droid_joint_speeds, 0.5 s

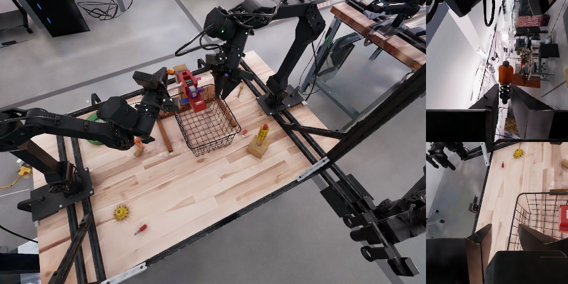R joints -3 77 83 -60 -28 4, -62 -125 297, -45 54 -71, 89 17 -43, 28. L joints -14 96 58 65 -56 113, 39 13 361, 69 -68 25, 18 -17 -97, 12. Camera -445 102 774, 44 -23 -87, -46 -89 1

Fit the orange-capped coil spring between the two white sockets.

[-0.23, 0.03, 0.20, -0.21, -0.28, 0.18, 0.64, 0.00, 0.00, 0.00, 0.00, 0.00, 0.00, 1.00]
